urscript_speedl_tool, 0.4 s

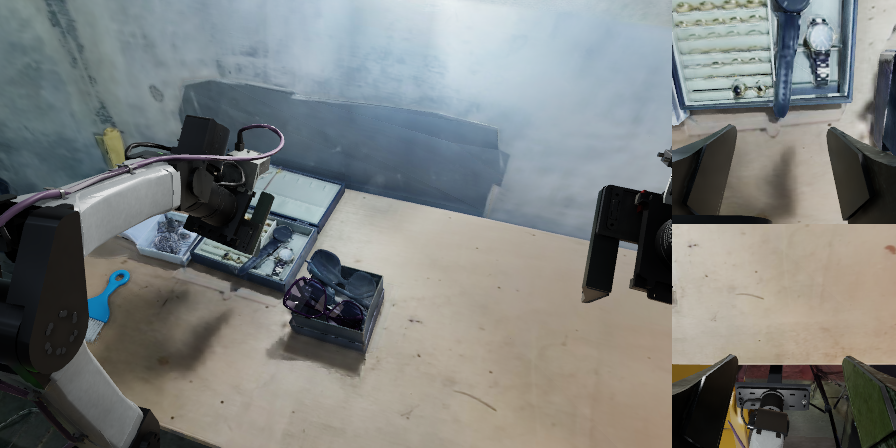R 305 400 275, 14 88 46, 95 2 -32, 87. L -169 604 538, 23 84 49, 90 1 -44, 74. Camera 717, 0 72 69, 100 0 0

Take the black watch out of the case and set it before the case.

speedl(in_tool([0.000, 0.000, 0.000, 0.00, 0.00, 0.00]), a=5) # right
rq_move(0) # right
speedl(in_tool([-0.016, -0.005, 0.084, -0.01, -0.31, 0.00]), a=5) # left
rq_move(154) # left
